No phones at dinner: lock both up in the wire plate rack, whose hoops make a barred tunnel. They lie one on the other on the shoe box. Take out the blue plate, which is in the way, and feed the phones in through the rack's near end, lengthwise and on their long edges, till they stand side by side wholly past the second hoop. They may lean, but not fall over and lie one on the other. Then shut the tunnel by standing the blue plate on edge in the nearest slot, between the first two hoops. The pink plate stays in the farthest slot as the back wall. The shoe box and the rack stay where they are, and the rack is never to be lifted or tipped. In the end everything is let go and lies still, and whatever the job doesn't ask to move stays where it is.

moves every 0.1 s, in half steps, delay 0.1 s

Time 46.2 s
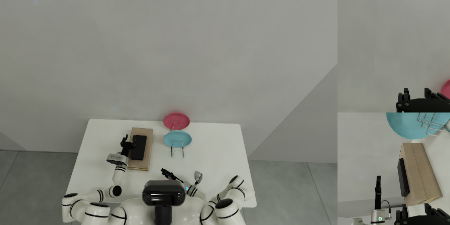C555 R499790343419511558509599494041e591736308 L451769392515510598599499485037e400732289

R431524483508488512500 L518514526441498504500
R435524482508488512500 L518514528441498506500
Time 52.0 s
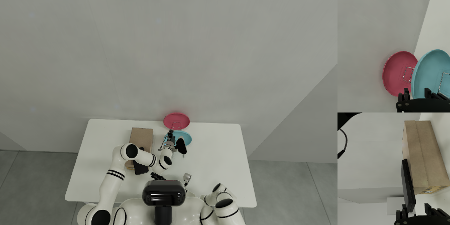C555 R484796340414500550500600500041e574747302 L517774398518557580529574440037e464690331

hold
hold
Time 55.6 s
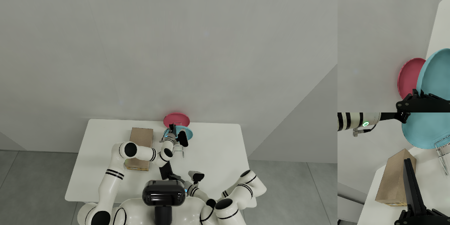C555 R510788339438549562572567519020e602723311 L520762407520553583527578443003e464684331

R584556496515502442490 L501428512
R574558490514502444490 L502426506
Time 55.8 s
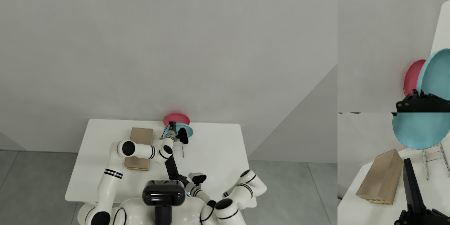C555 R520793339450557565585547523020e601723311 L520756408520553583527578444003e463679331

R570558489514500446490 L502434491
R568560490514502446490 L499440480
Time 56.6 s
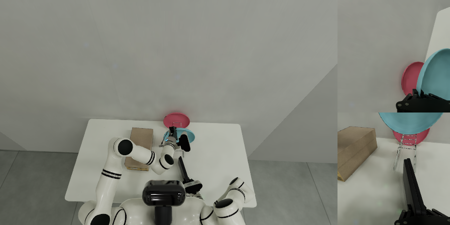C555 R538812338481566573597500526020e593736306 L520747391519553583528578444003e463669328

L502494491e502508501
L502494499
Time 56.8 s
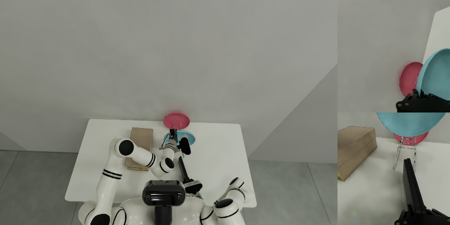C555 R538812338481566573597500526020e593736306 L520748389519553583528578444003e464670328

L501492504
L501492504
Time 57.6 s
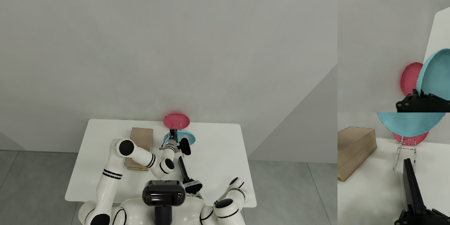C555 R538811338481566573597500526020e593736306 L520747389519552583528579445003e464670328

hold
R499500511
R498500521
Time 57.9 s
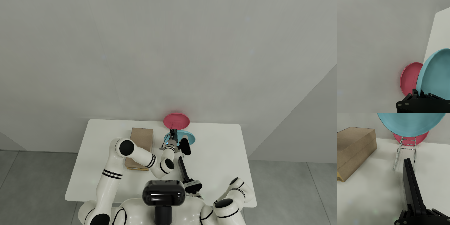C555 R538811338481566573597500526020e593736306 L520747389520552583528579445003e464670328

R495500543
R495502559
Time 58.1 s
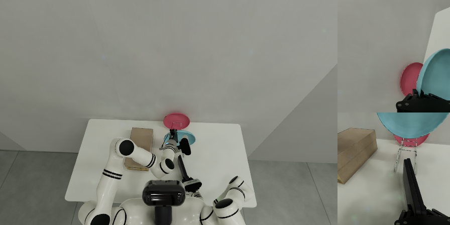C555 R537811341480566573597500526020e592735308 L520747389520552583528579445003e464670328

R492500571500506500490
R488502572499510498490
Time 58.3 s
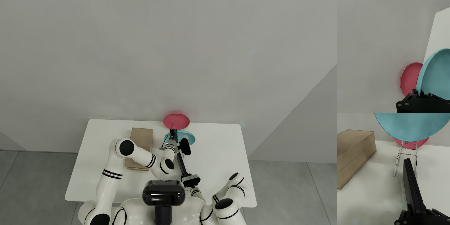C555 R536811348481565573597500525020e591733312 L520747389520552583528579445003e464670328

R482502571500514500490
R473502568498516501490
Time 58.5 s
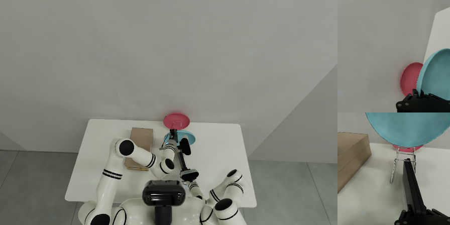C555 R535811356485565574598499520020e589731315 L520747389520552583528579445003e464670328

R470502564498518501490
R465504563498518501490
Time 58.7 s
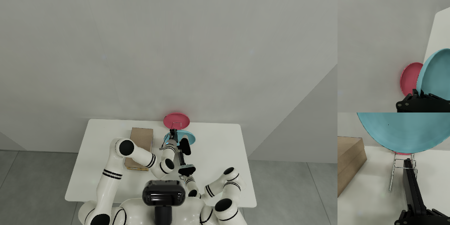C555 R533811363490565575599499514020e584731317 L520747389520552583528579445003e464670328

R470506556498514501490
R473506553499512502490
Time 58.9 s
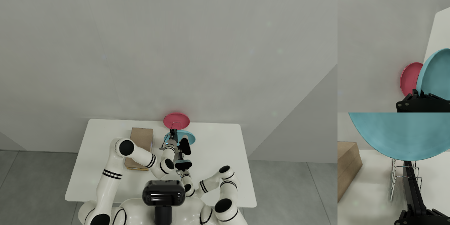C555 R530812370495565576600499507020e579732319 L520747389520552583528579445003e464670328

R485508543498508501490
R489508536
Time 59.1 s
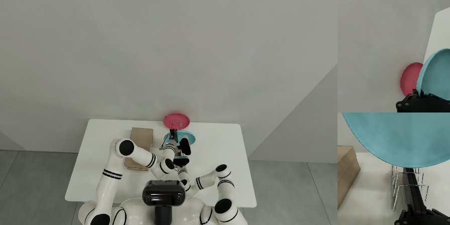C555 R528812376498565576600500503020e575732321 L520747389520552583528579445003e464670328

R495508520498500501514
R497504513500500500512
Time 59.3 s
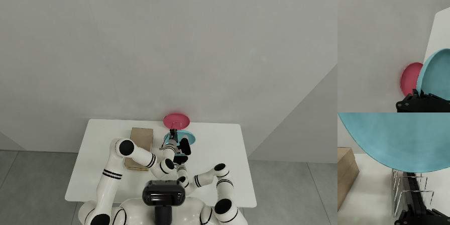C555 R527813379498566576600500502020e574731321 L520747389520552583528579445003e464670328

R498504494500500500510
R498506478
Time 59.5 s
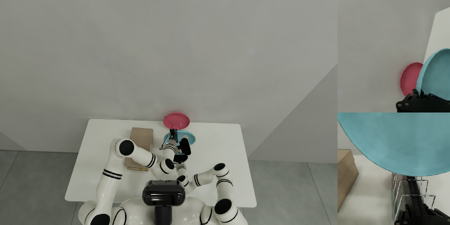C555 R527812380499565576600499502029e573731322 L520747389520552583528579445003e464670328

R501510452497502503500
R504508437497504505500
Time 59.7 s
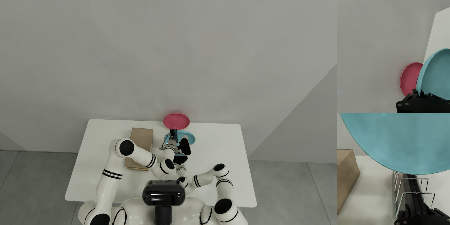C555 R527812378498564577600500502030e573732321 L520747389520552583528579445003e464670328

R503512441498514521470
R501514456500526537470
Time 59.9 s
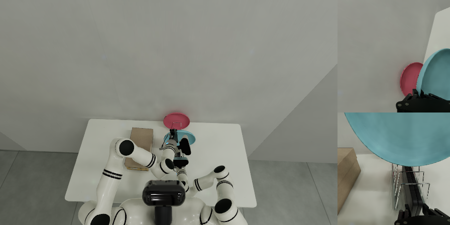C555 R527812372498564577600505499024e575734318 L520747389520552583528579445003e464670328

R505518472502538553481
R501522481505544565500
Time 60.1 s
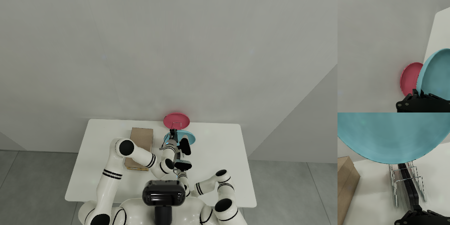C555 R527812370496562578597522488000e577738314 L520747389520552583528579445003e464670328

R503524489506546569500
R499524490504546569500
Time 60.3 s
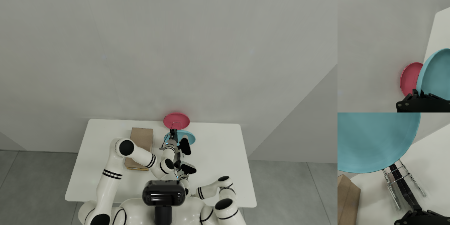C555 R527814369494558581585546473000e579742308 L520747389520552583528579445003e464670328

R500526492504546569500
R498526494504546569500
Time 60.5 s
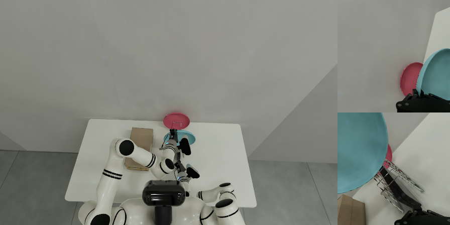C555 R528815369494554584564567462000e579746301 L520747389520552583528579445003e464670328

R496526495503544565500
R496526495503542563500
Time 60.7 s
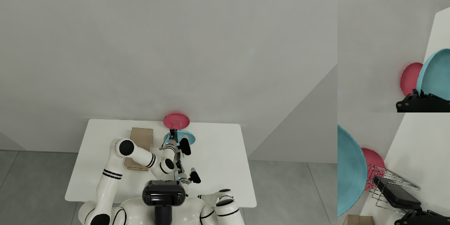C555 R528817370495550586537581455000e578749295 L520747389520552583528579445003e464670328

R495522495502530547500
R496516493502518529500e479506493
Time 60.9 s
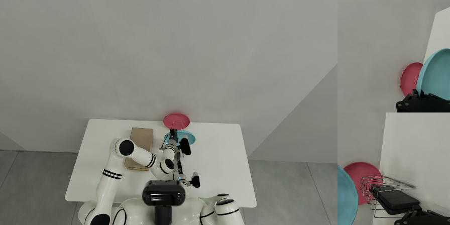C555 R528819370497547588512588453000e575751291 L520747389520552583528579445003e464670328

R496510495499508513500e488502503
R497508497
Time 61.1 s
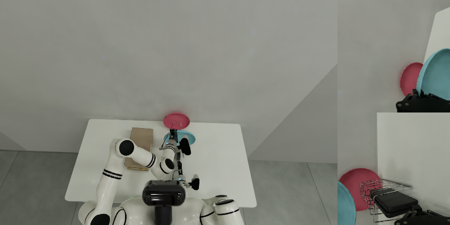C555 R527819370498546589502589454000e573752290 L520747389520552583528579445003e464670328

R499506496
R501506496
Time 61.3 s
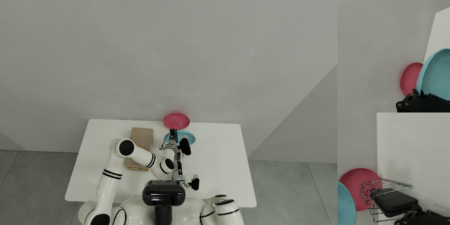C555 R527820370498546589502589454000e573752291 L520747389520552583528579445003e464670328

R501508496
R503508497
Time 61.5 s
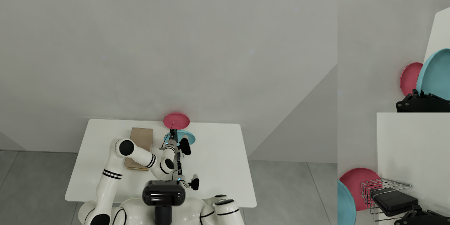C555 R527820369498546589502589454000e573752290 L520747389520552583528579445003e464670328

R501506498
hold
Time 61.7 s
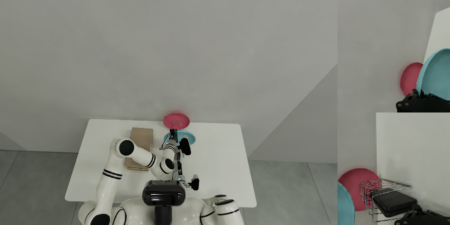C555 R527820369498547588502588453000e573752290 L520747389520552583528579445003e464670328

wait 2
R501500504
R500500508
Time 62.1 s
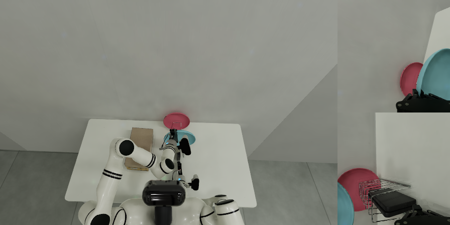C555 R527820369498547588501588453000e573752291 L520747389520552583528579445003e464670328

R501500518
R501500527
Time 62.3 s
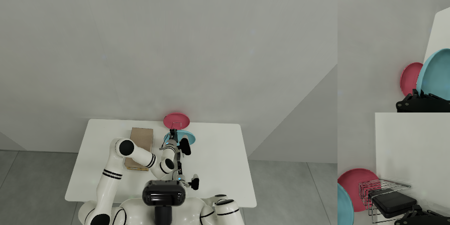C555 R527820370498547588501588453000e572752291 L520747389520552583528579445003e464670328

R500498531
R499498534
